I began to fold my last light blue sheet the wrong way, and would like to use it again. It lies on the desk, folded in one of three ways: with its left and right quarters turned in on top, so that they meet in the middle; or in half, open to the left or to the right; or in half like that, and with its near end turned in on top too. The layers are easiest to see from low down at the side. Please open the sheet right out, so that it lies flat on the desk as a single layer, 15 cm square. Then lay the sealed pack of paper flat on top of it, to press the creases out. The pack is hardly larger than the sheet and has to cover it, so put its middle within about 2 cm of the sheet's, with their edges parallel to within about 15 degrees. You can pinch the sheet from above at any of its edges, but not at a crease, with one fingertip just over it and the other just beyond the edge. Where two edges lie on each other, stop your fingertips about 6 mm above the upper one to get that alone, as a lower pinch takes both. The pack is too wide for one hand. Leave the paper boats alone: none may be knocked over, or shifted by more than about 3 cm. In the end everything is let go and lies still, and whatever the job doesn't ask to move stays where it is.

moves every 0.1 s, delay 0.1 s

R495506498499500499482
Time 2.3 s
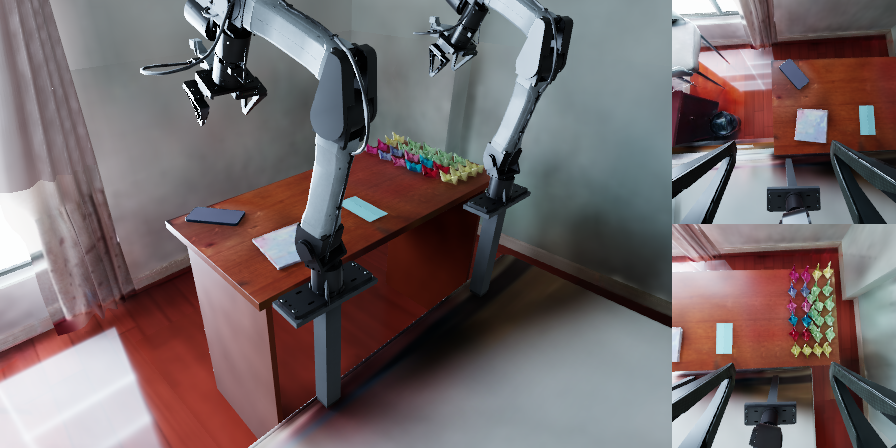C530 R575568585472589536577498564098 L438567473471587539577498563098

R490512496498500499482
R482523492497501498490
R477529489496501497500
R477528490497502497500
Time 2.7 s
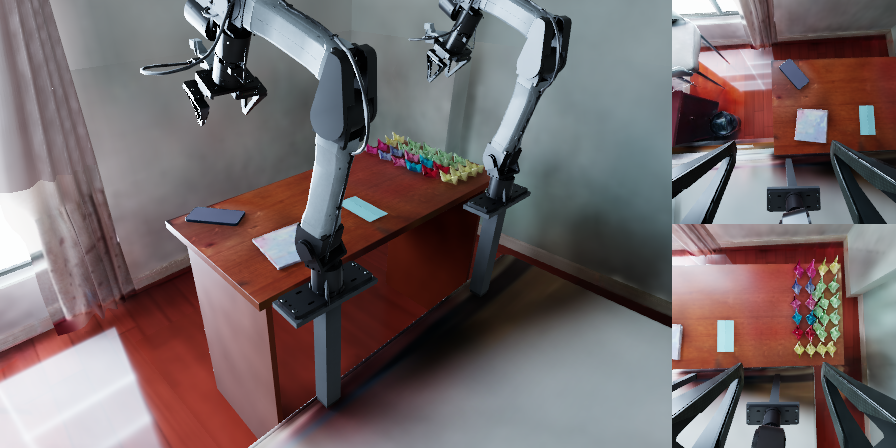C530 R571574583473591532576499565081 L438567473471587539577498563098

R477526492498504498500
R476527493499504498500
R474530493498504497500
R482521497499504498500
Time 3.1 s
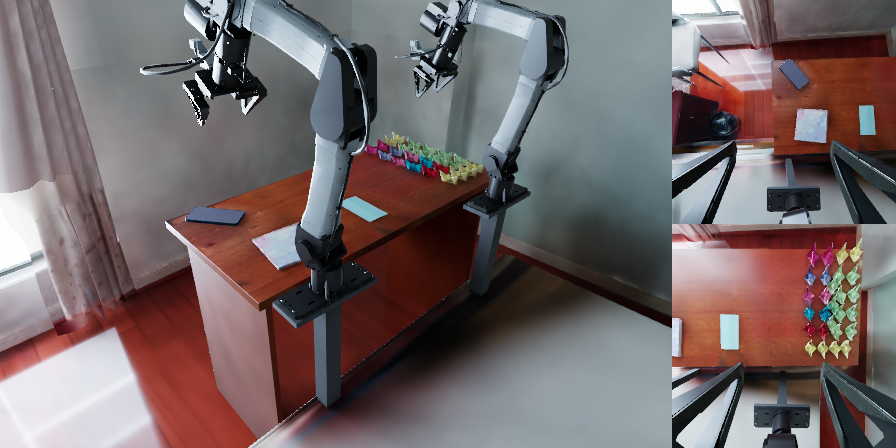C530 R563584578476593527575500567081 L438567473471587539577498563098

R482522498499505497500
R480525496498505497500
R475531491497503496500
R482525494497503497500
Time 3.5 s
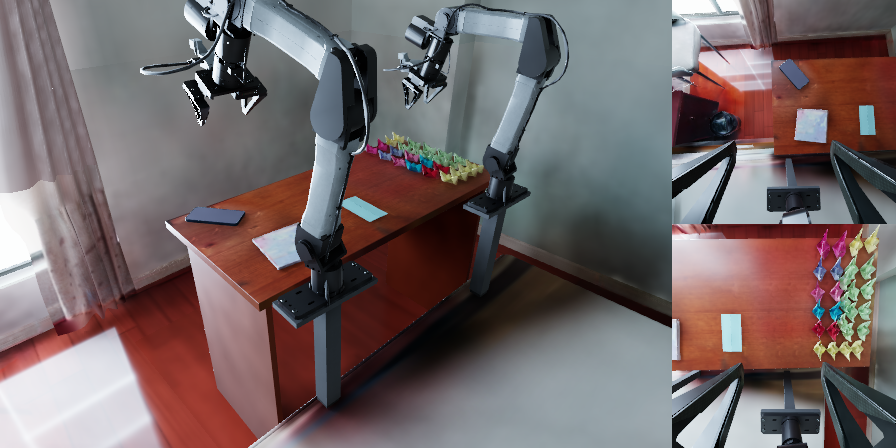C530 R556592576479595525575500566081 L438567473471587539577498563098

R483524495498504497500
R480525494498504497500
R475532490497502496500
R482526493497502496500
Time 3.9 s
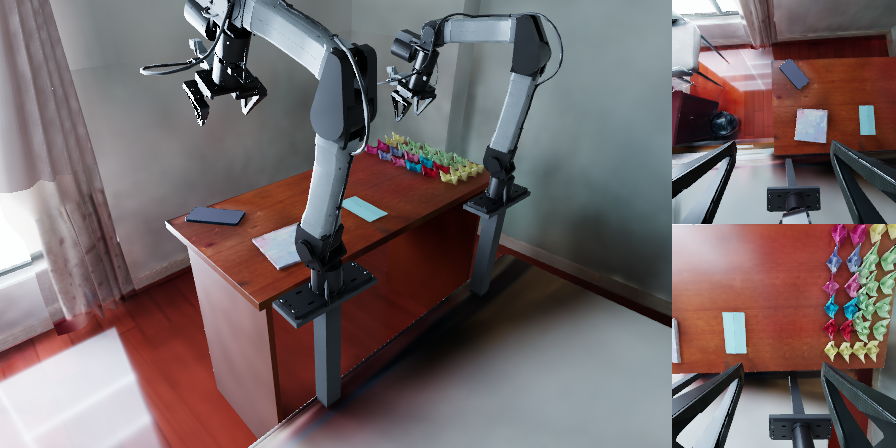C530 R549600573482596521576500565081 L438567473471587539577498563098

R483525494498503497500
R481525493498503497500
R476532489497502496500
R483527492497502496500
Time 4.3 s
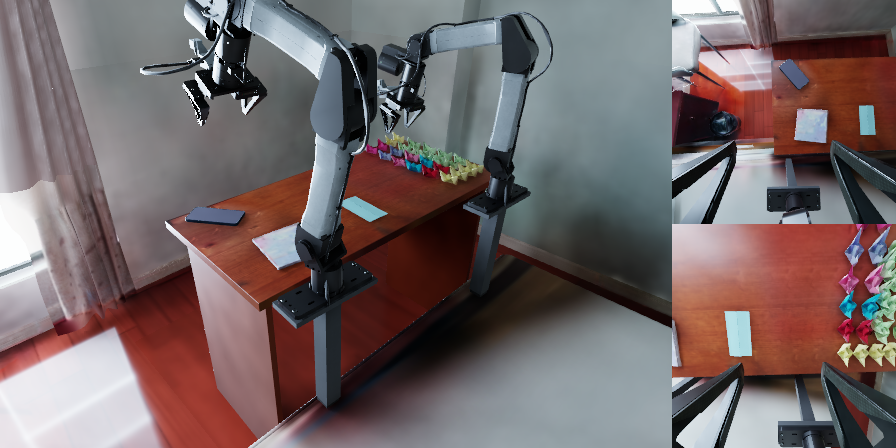C530 R542608570485597517576500565081 L438567473471587539577498563098

R484527493497503496500
R481526492497503497500
R476532488497502496500
R481525491497501496500
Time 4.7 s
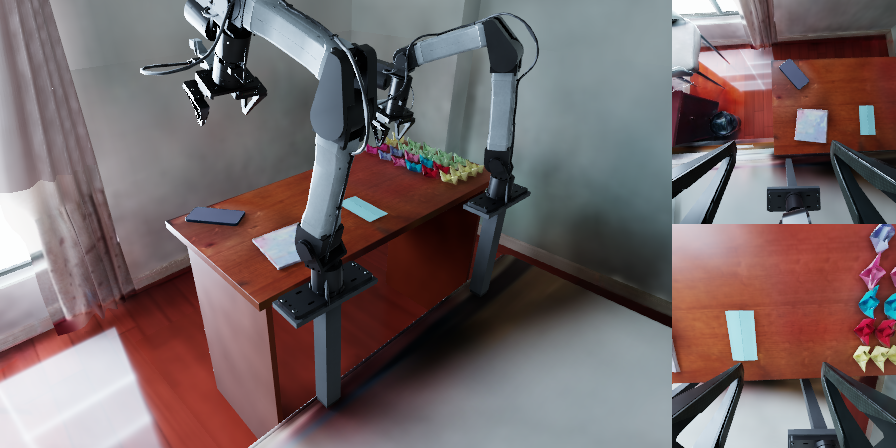C530 R536618567489598514577500564081 L438567473471587539577498563098

R480523492497502497500
R477521493497502498500
R471526489497501498500
R478521490497501498500
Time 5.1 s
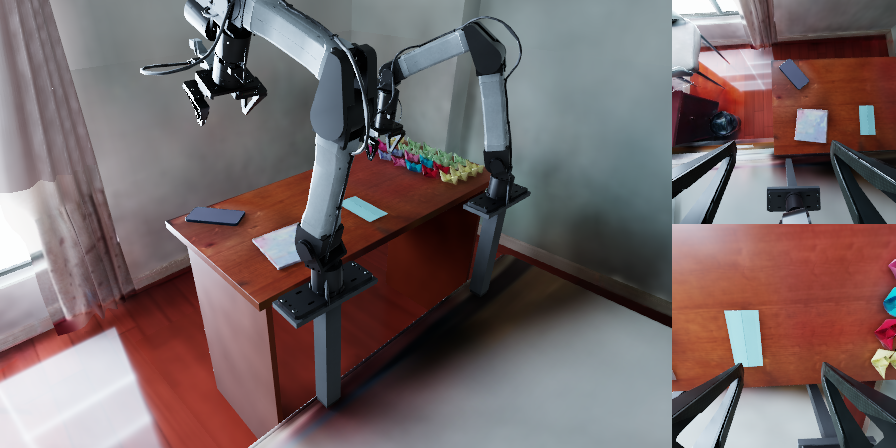C530 R529627565493599510577499563081 L438567473471587539577498563098

R479522489496501498500
R477522490496502498500
R472528488495501497500
R479523488496501497500
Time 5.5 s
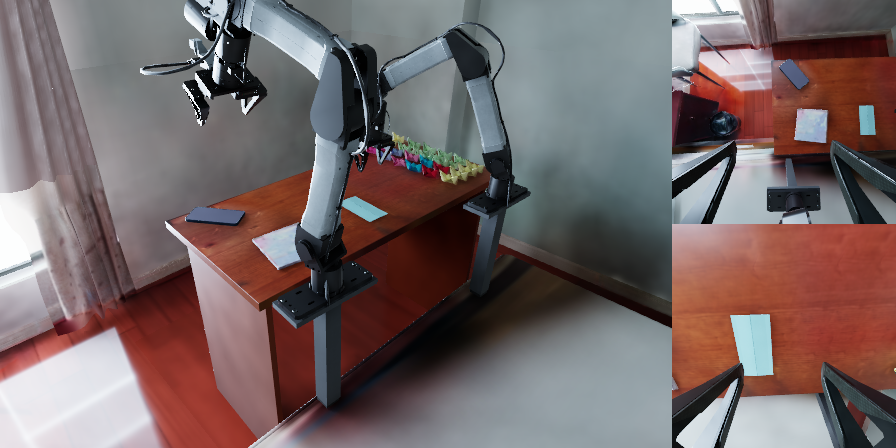C530 R522635562495600507578499563081 L438567473471587539577498563098

R483521488496501497500
R485517490496501497500
R483517491497501497500
R486518491497500497500
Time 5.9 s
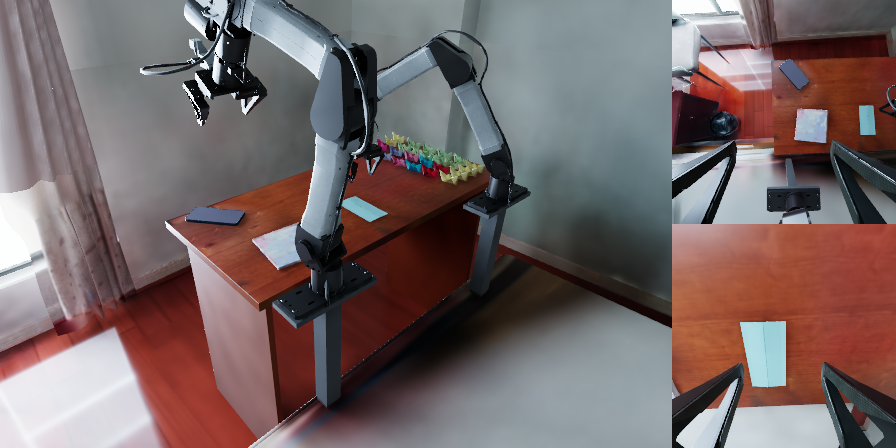C530 R515642559497600504578500563081 L438567473471587539577498563098

R492516490497500496500
R494511492497501497500
R494508494497501497500
R496508494498500497500
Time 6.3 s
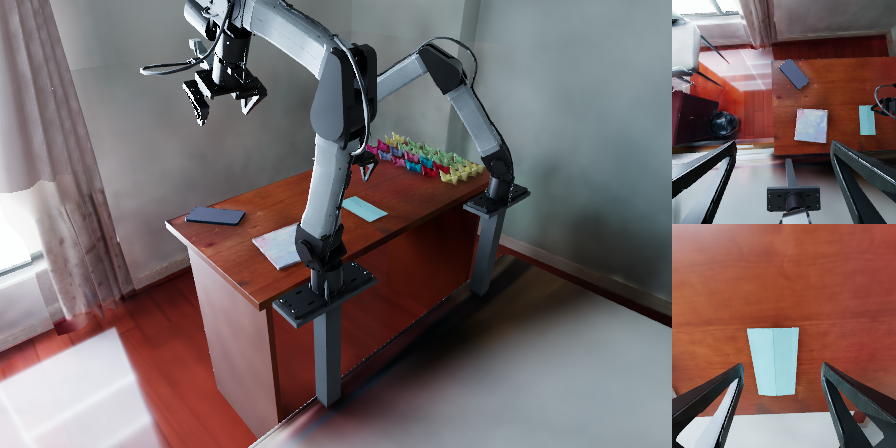C530 R511647558498600502578500563081 L438567473471587539577498563098

R497509493498500496500
R499510492497500496500
R498510492497500496500
R500508493498500496500
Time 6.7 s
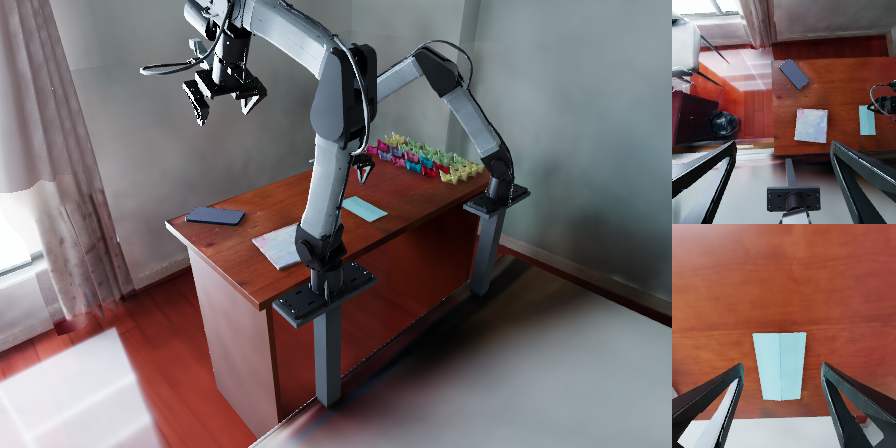C530 R509649557498600501578501562081 L438567473471587539577498563098

R501505494498500496500
R503504495498500496500
R504503495498500496500
R506503495498500496500
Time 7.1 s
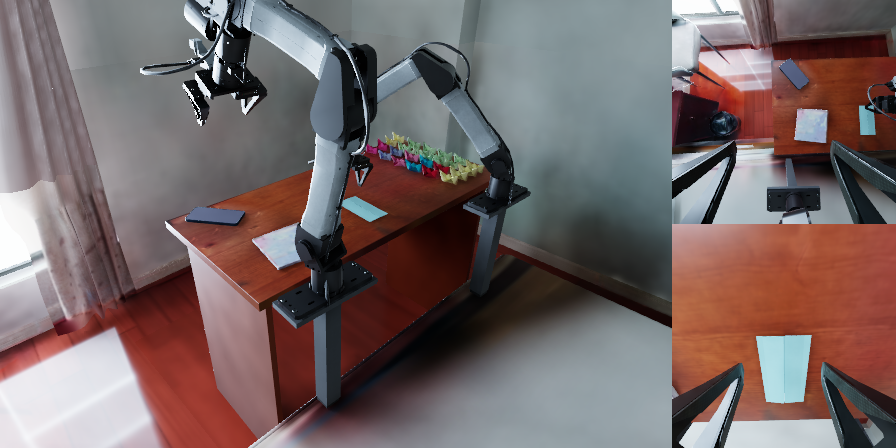C530 R508649557498600501578501562081 L438567473471587539577498563098

R506504495499500496500
R506503496499500496500
R504502497499500497500
R503500498
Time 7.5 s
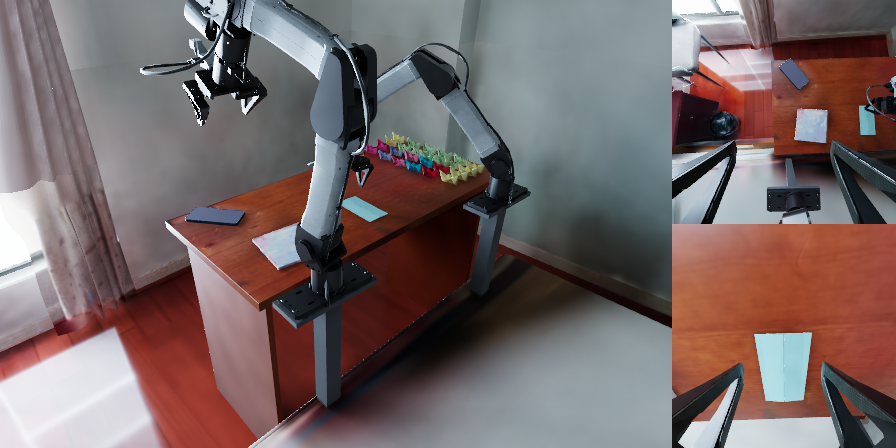C530 R509650556500600500578500562081 L438567473471587539577498563098

hold
hold
hold
hold
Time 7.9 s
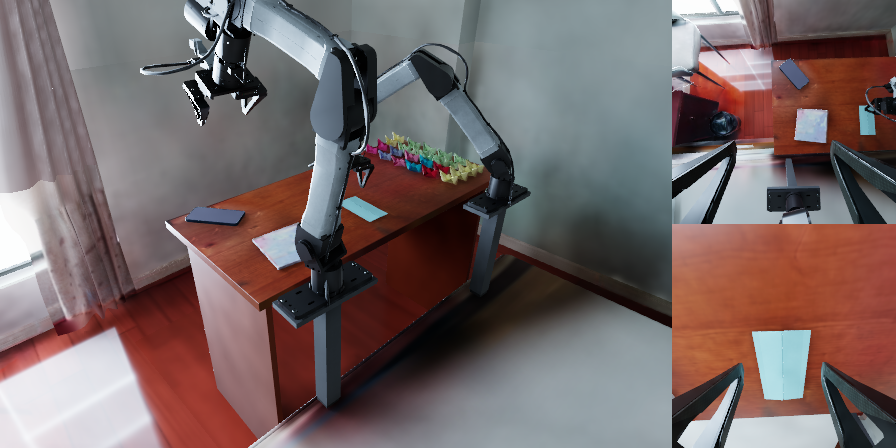C530 R509650555502600499578499562081 L438567473471587539577498563098

hold
R507502494500499500460
R514504487500499500460
R520506482500500501460
R516499483501500503480
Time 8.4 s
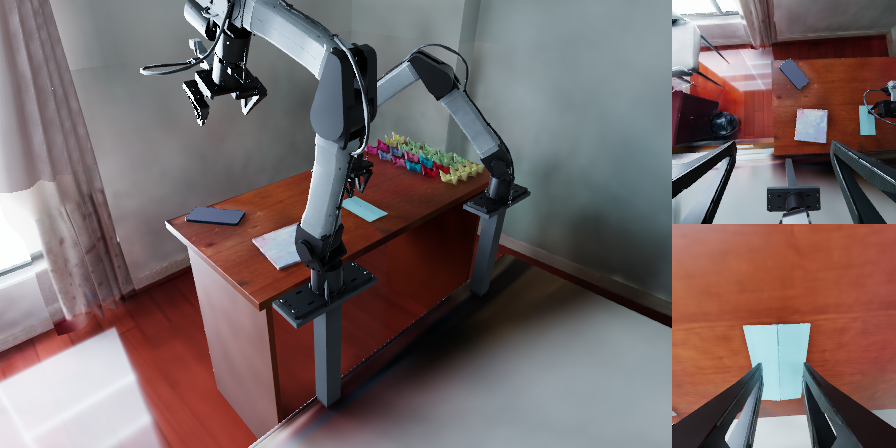C530 R514654553506600498578497563037 L438567473471587539577498563098

R505492488502501507490
R498490493502501508500
R497494496502501508500
R497498498502501506500
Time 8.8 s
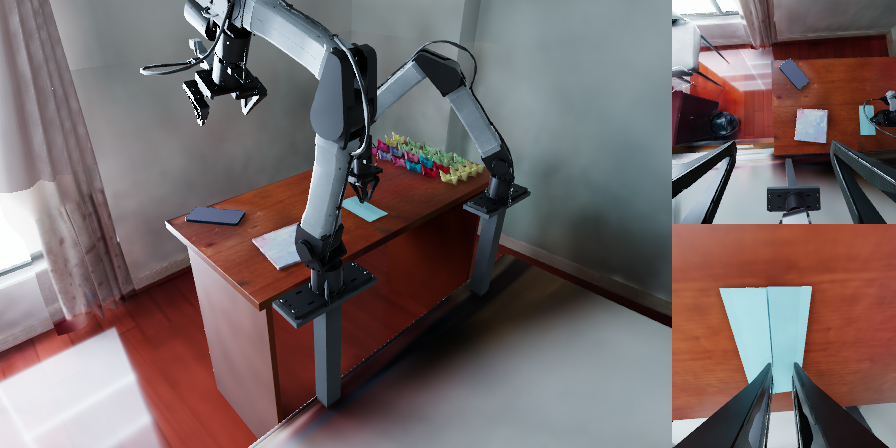C530 R519655548507600498578496563022 L438567473471587539577498563098

R497499498502500505500
R495496500502500505500
R495497501501500505500
R495499502501500505500
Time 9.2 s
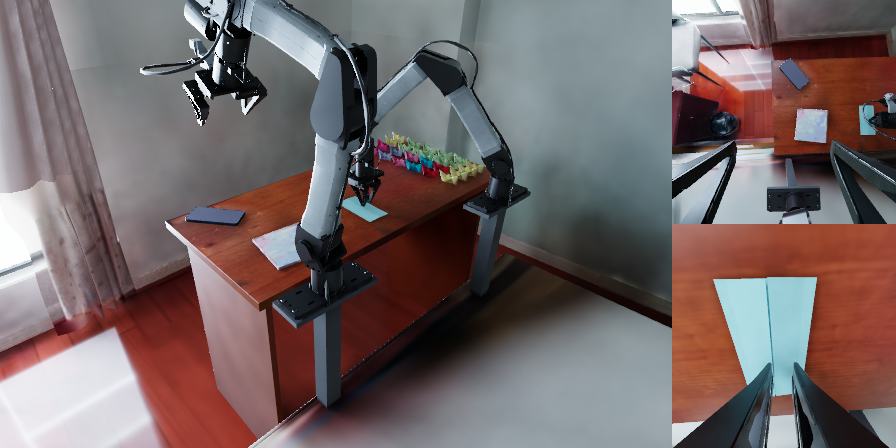C530 R520657546505600498578497563022 L438567473471587539577498563098

R496501502501500504500
R496501502501500504500
R497500502501500503500
R498499502
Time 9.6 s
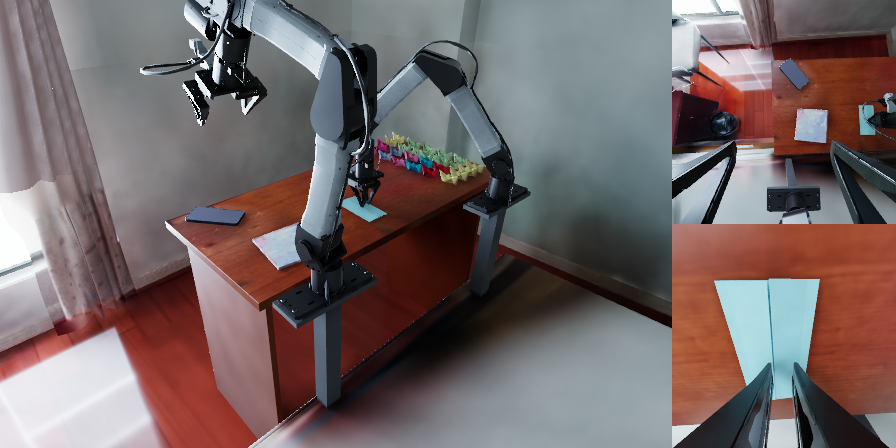C530 R519658546504600498578498563022 L438567473471587539577498563098

R499499502
R499499502
R499499502
R499498502
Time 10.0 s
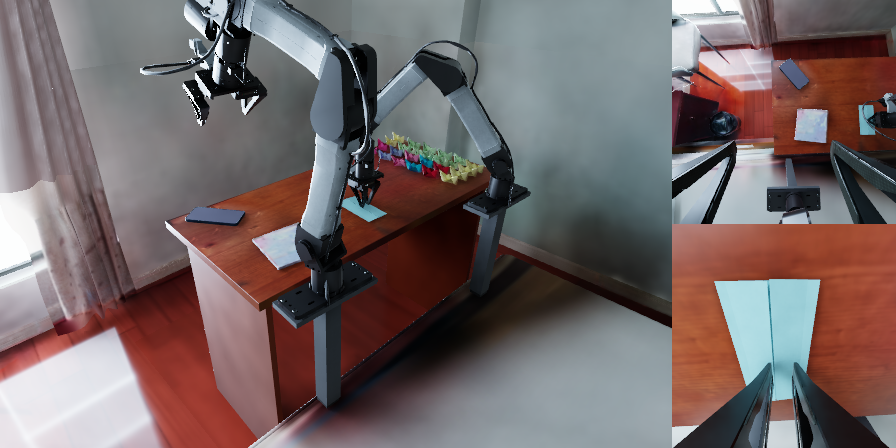C530 R519658546503600498578498563022 L438567473471587539577498563098

R499497502
R498497502
R498496501
R498496501
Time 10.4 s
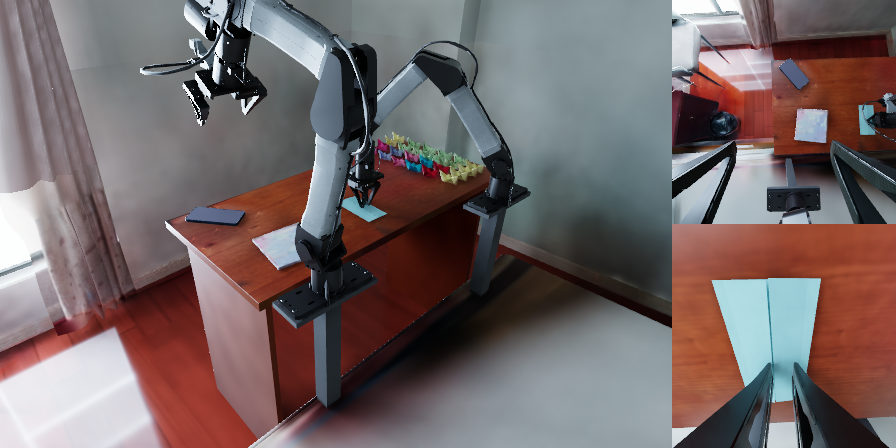C530 R519659546503600499578499563022 L438567473471587539577498563098

R499496501
R499497501
hold
hold
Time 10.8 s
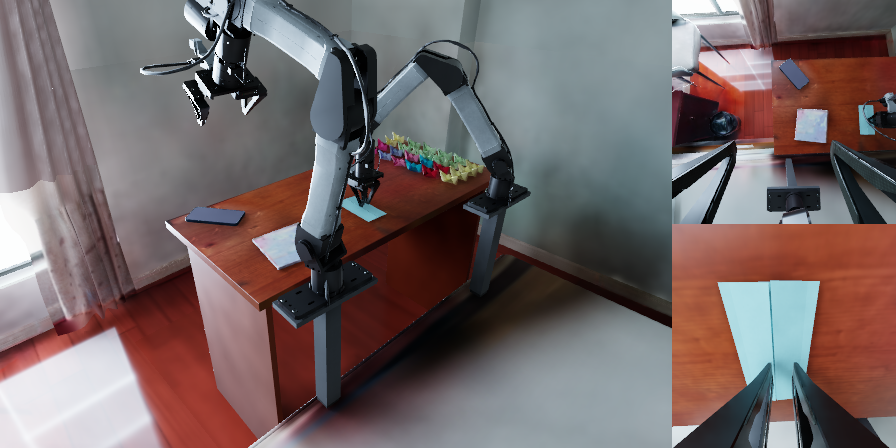C530 R518658547502600499578499563022 L438567473471587539577498563098

hold
hold
R501500500500500500495
R501500500500500500495
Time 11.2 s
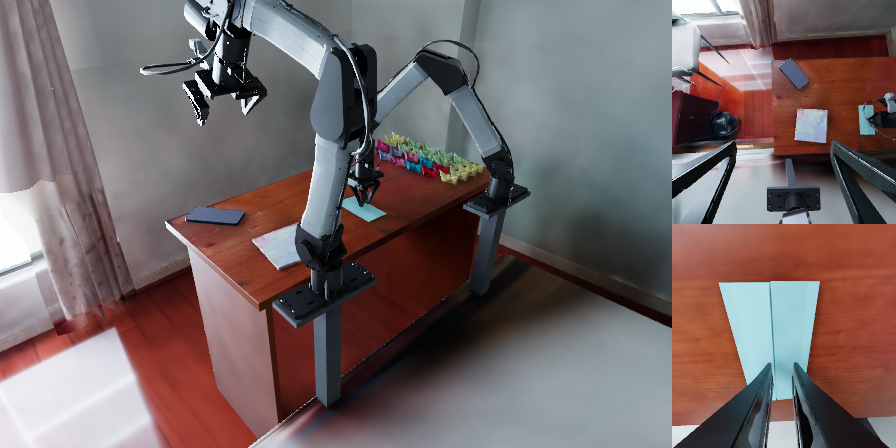C530 R518658547502600499578499563021 L438567473471587539577498563098

R500500500500500500494
R499500500500500500494
R499499500500500501494
R499499500500500501495
